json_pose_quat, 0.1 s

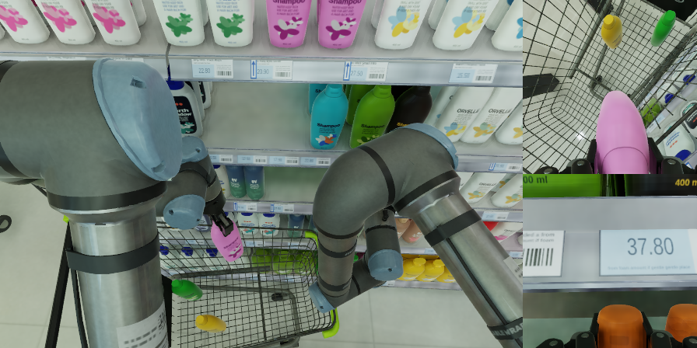R 635 -254 -97, 100 -1 -7, -1 -100 0, 36. L 457 153 -183, -16 -14 -98, 73 65 -21, 44. Camera 72 1 749, 52 5 -85, 5 -100 -2
{"right": {"position": [0.635, -0.254, -0.097], "rotation": [0.001, 0.731, -0.004, 0.682], "gripper": 0.036}, "left": {"position": [0.457, 0.153, -0.183], "rotation": [0.044, -0.410, -0.906, 0.095], "gripper": 0.044}}

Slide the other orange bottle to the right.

{"right": {"position": [0.634, -0.255, -0.100], "gripper": 0.053}, "left": {"gripper": 0.005}}
